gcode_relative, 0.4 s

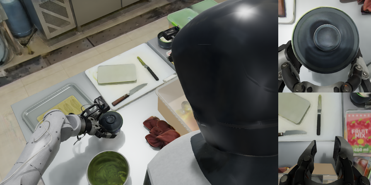R 595 -214 197, 69 15 -71, 21 -98 0, 35. L 433 155 66, 12 -71 -70, -97 -24 8, 105. Camera -78 218 969, 56 -23 -80, -37 -93 0

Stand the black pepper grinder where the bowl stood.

T1 G91 G1 X0.0 Y0.0 Z0.0 A0.0 B0.0 C0.0 S35.8
T2 G91 G1 X-13.2 Y55.2 Z-7.4 A-0.1 B0.0 C0.0 S95.1
